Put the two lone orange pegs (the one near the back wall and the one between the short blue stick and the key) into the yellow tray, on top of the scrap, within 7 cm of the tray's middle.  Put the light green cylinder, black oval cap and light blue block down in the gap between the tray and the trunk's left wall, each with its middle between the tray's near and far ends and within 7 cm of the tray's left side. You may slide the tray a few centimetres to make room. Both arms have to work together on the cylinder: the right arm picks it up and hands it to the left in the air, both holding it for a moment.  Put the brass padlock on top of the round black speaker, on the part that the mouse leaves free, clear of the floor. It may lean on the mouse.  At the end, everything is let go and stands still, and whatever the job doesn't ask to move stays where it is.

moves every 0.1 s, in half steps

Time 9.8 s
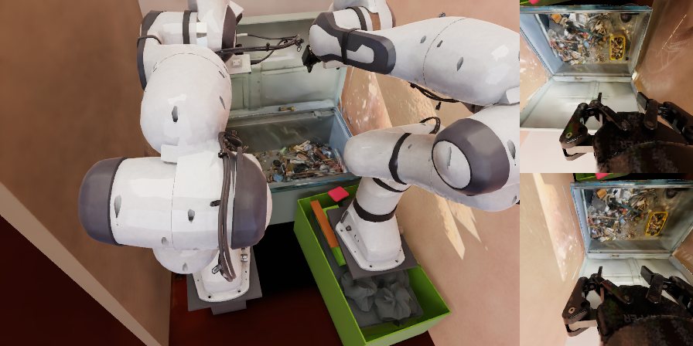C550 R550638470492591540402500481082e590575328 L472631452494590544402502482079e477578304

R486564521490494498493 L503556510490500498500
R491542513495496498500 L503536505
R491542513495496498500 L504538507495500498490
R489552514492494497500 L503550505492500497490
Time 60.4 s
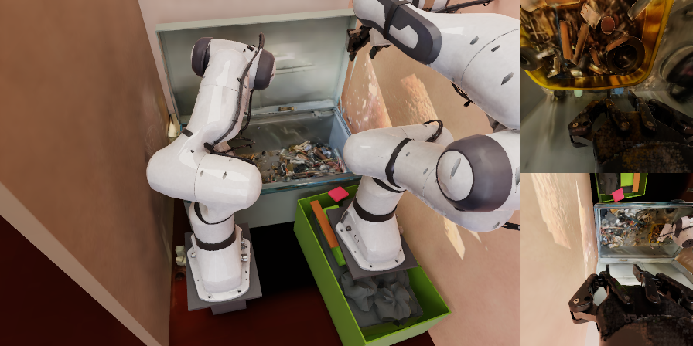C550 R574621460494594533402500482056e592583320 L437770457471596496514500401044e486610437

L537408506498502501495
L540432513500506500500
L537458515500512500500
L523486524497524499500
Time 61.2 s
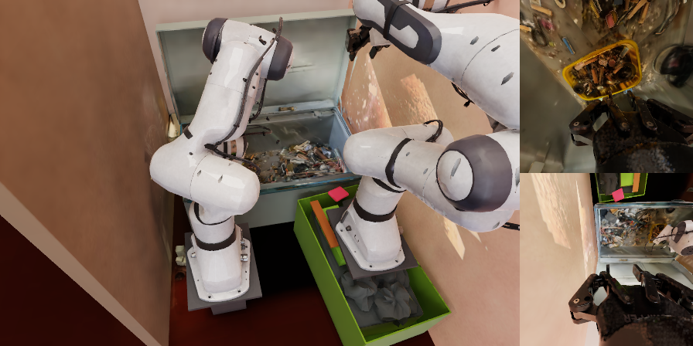C550 R574621460494594533402500482056e592583320 L450757466474597502483497402039e495597429

L530504541498536496493
L533504539498538496495
L532504540497538495500
L527504540497536495500
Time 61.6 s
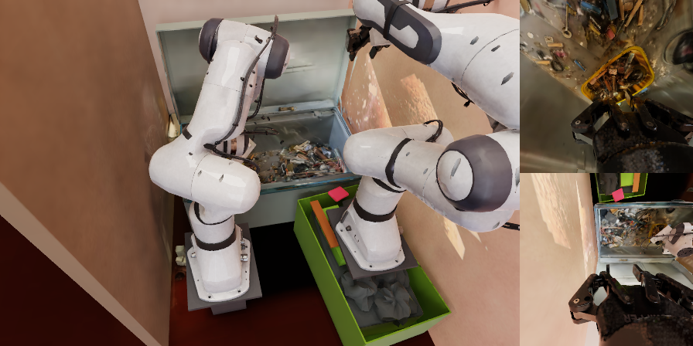C550 R574621460494594533402500482056e592583320 L457757474478597507456496410032e493597429

L528504542499536494500
L534504541500536496500
L533504539500536496500
L530504541498536496500
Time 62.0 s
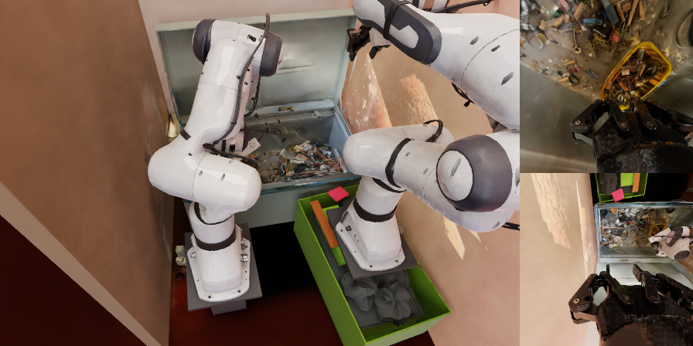C550 R574621460494594533402500482056e592583320 L465757483484598512431497428032e488597431

L530506541497536495500
L529510539497536495500
L531512538497536495500
L530516536500536496494
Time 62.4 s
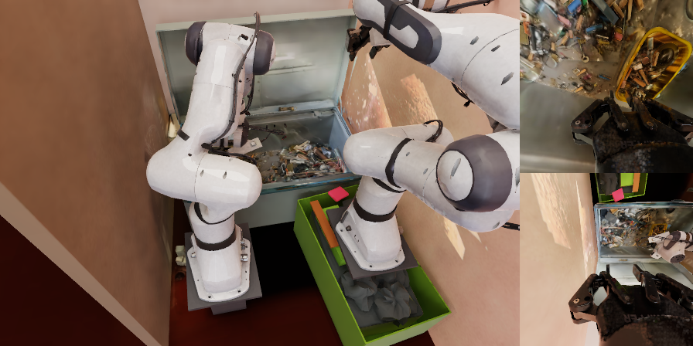C550 R574621460494594533402500482056e592583320 L470758490490599513415498447032e484598432

L531516538500536496494
L526518534504536495500
L524518533510536497500
L523520528513536495500
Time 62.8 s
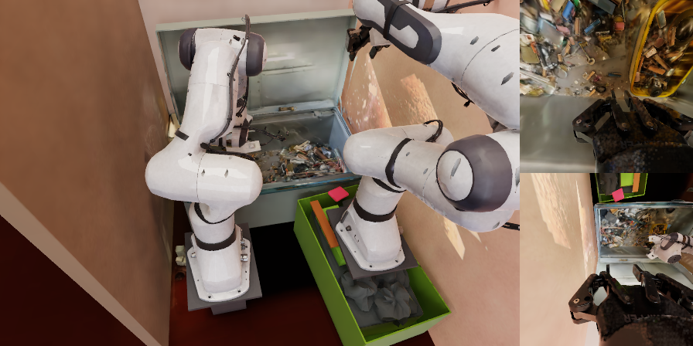C550 R574621460494594533402500482056e592583320 L477761498496598519403501475026e478603435

L527522527513534495500
L524522530512534496500
L522524529512536496500
L526524529512536496500
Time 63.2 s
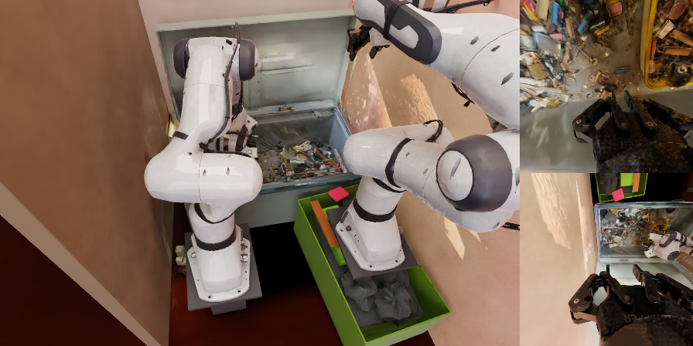C550 R574621460494594533402500482056e592583320 L482766503504596527400504502026e473610438

L523524528513534495500
L523522527512530496500
L523520522509526495500
L516516519507522496500
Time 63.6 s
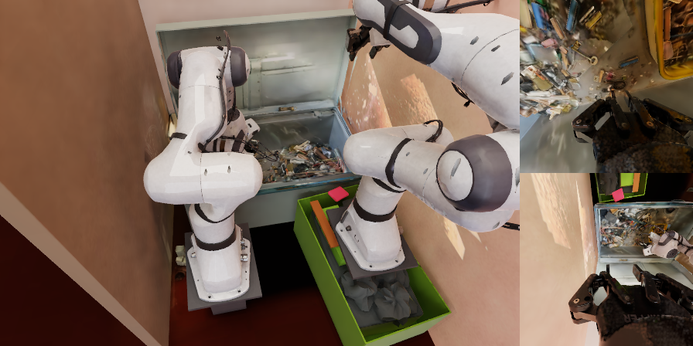C550 R574621460494594533402500482056e592583320 L486770507513594532403505524026e467617440

L506508512505512497500
L507508510505510497500
L512508510505512497500
L511510512505512497500
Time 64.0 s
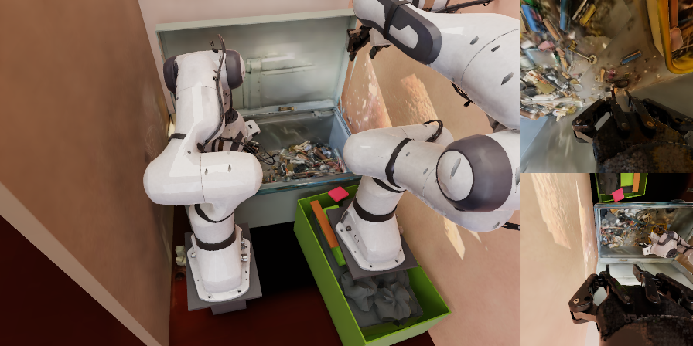C550 R574621460494594533402500482056e592583320 L488771509516593533405505532026e464620441

L506510512504512498500
L511508512504512498500
L510508511504510498500
L504506507504506498500
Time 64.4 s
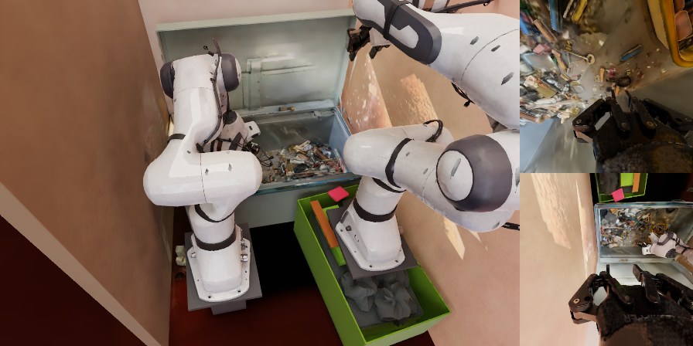C550 R574621460494594533402500482056e592583320 L489773510519592534408505539026e461623441

hold
hold
hold
hold
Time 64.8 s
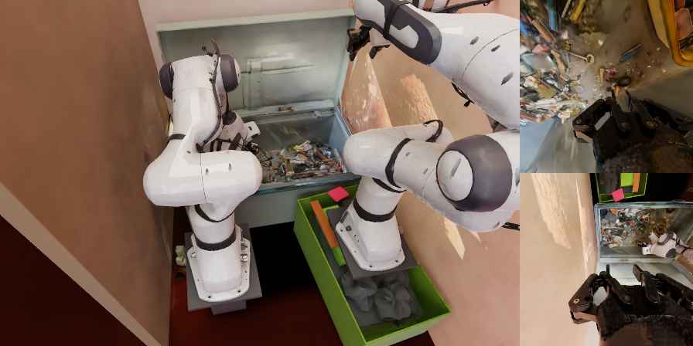C550 R574621460494594533402500482056e592583320 L489773511520592534408505540026e461624441

hold
hold
hold
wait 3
L504512507500506500495
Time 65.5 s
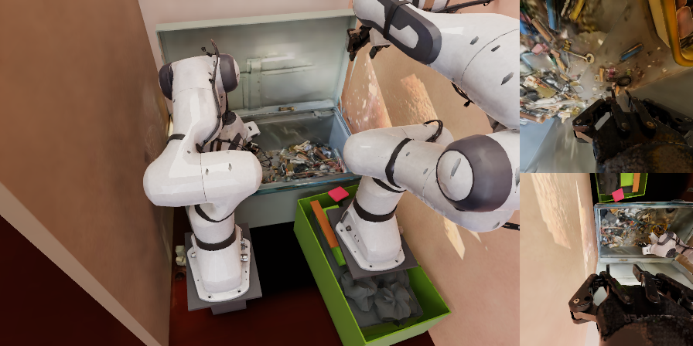C550 R574621460494594533402500482056e592583320 L490773511520592534409505541026e460625441

L506524517500512500495
L504522516500508500500
L501518511
L506516504
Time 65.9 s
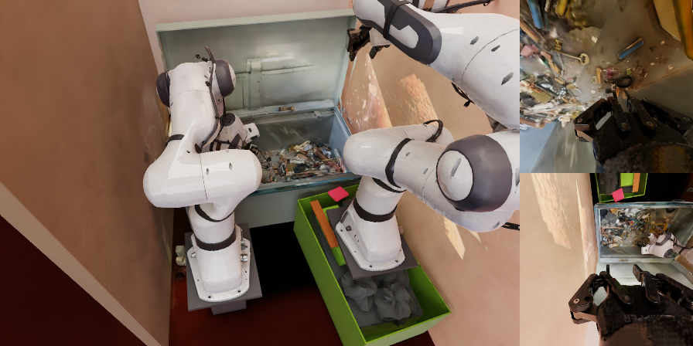C550 R574621460494594533402500482056e592583320 L490777513522592533411505545021e457629441

L508520507
L503516505
L501510506
L503510505
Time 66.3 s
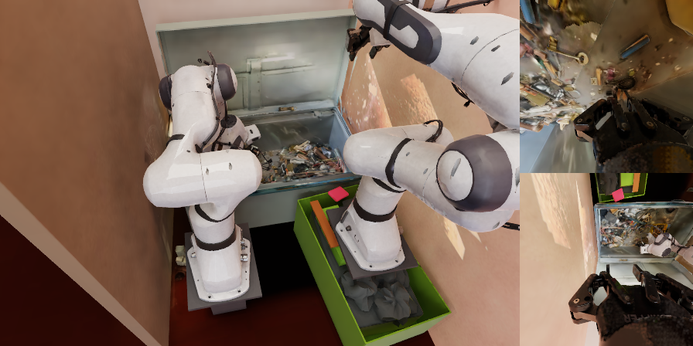C550 R574621460494594533402500482056e592583320 L491780515522592534411505545021e458633441

L503512505
L504512503
L502508504
L500506500500500500479
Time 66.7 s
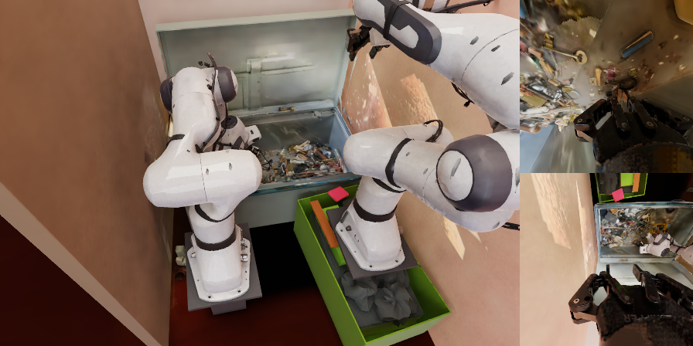C550 R574621460494594533402500482056e592583320 L492782515522591534411505545020e458634442

L500508500498500501479
L499506498498500501481
L496506497498500501491
L498506496498500501493
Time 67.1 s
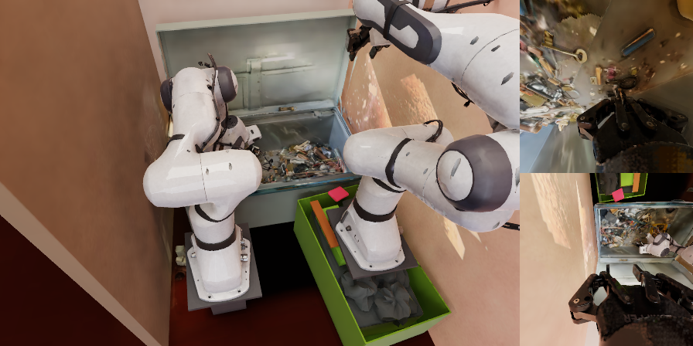C550 R574621460494594533402500482056e592583320 L492782516522591534411505545007e458634441

L498506496498500501493
L498506496498500501493
L498506496
L498506496
L498506496
L498506496
L498506496
L495486494
L494466492
L484442481498496501493
L477434473496492502493
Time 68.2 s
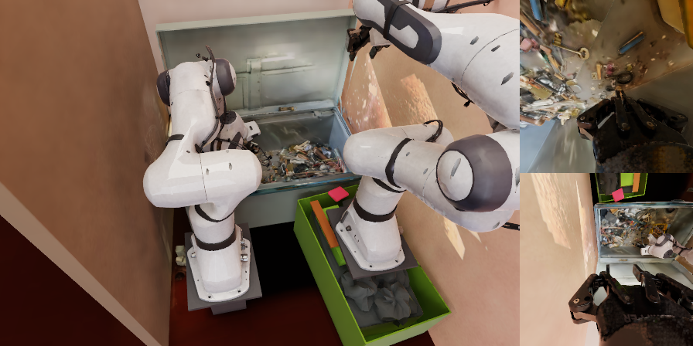C550 R574621460494594533402500482056e592583320 L490774514521592534410505543007e458626441

L456440453493482504493
L441444442489474505493
L442452444489476505493
L451458453491480505493
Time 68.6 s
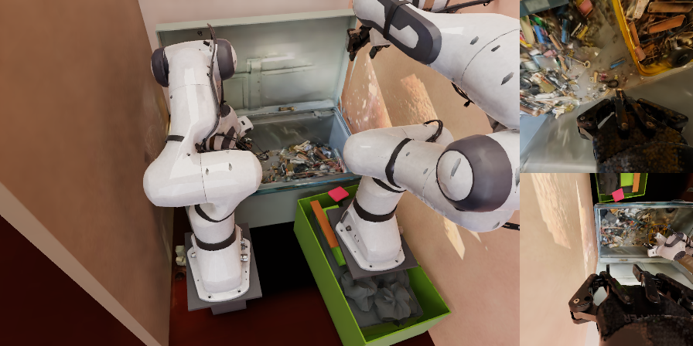C550 R574621460494594533402500482056e592583320 L480764505514594531405505530007e459612438

L455468460493482504493
L452472455493480504493
L451474453493480504493
L452476455493480504493
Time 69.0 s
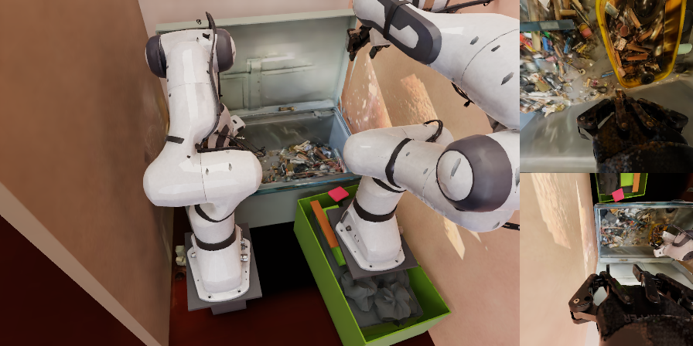C550 R574621460494594533402500482056e592583320 L470759496508596527401504516007e459603435

L449480457493480504493
L448482455493480504493
L448484455493482504493
L448486455493482504493
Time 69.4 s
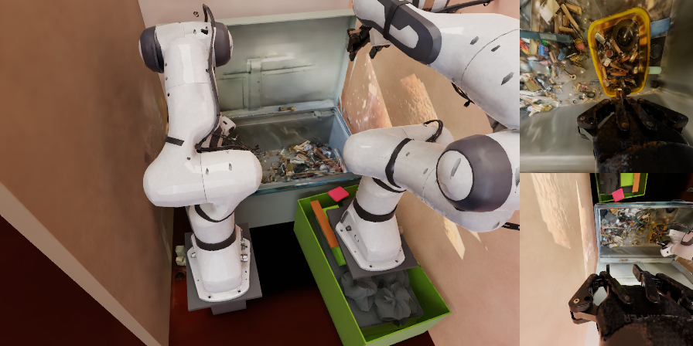C550 R574621460494594533402500482056e592583320 L458755486502597523400502500007e458596431

L445488454491480505493
L455492460493482504493
L469508471496490502493
L477522478
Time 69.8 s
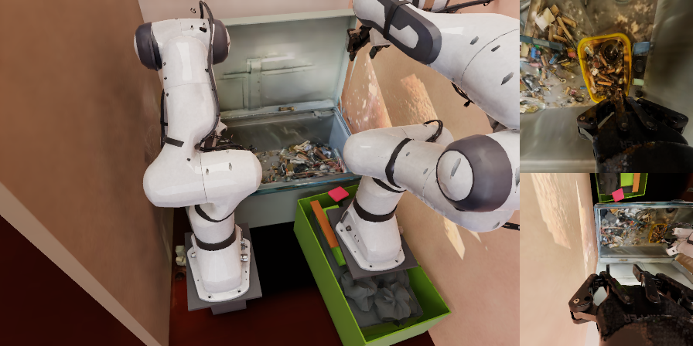C550 R574621460494594533402500482056e592583320 L450755480498598518400500490007e456594429

L478524482
L487522493
L496520500
L502522504
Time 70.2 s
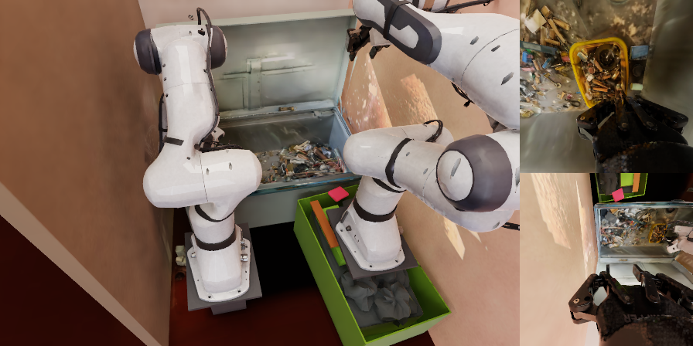C550 R574621460494594533402500482056e592583320 L448760477499598519400500490007e454598432

L498516501
L496510500
L497510499
L500514500
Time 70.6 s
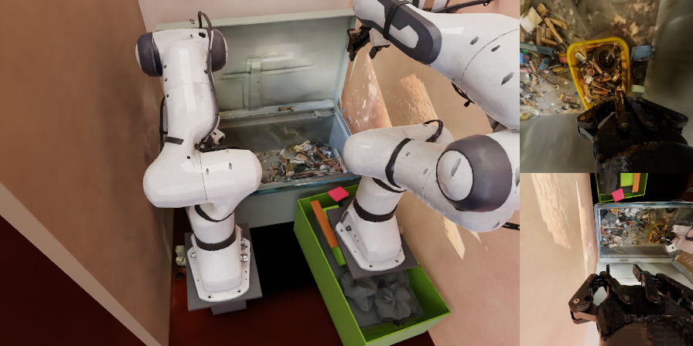C550 R574621460494594533402500482056e592583320 L448763477499598519400501490007e454601433

L498512501
L496508502
L496502502501498502514
L498500501501498502509
